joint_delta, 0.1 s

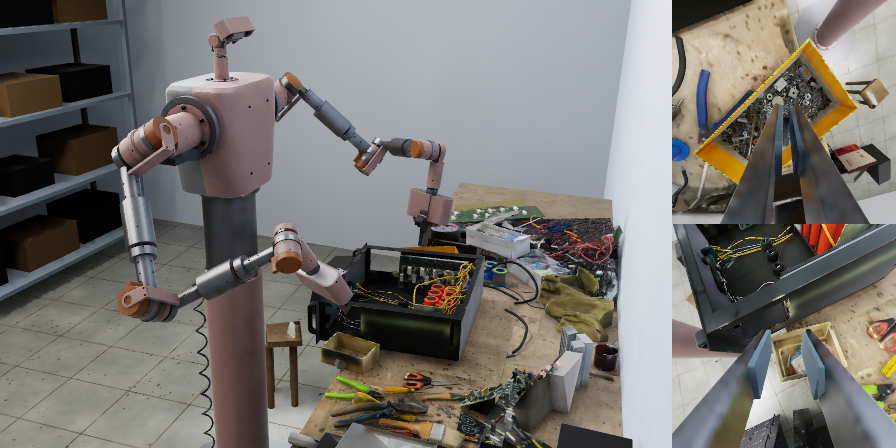R joints 124 -57 -99 -93 69 97 -42, 455 -306 141, 22 56 -80, 90 -44 -6, 25. L joints -134 -71 143 -84 -54 98 64, 522 279 94, -10 -14 -99, -93 37 4, 5. Camera 941 -1678 879, -32 88 -34, 94 34 0

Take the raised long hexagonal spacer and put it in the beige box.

R500500500500500500500501 L498492498502501503462496
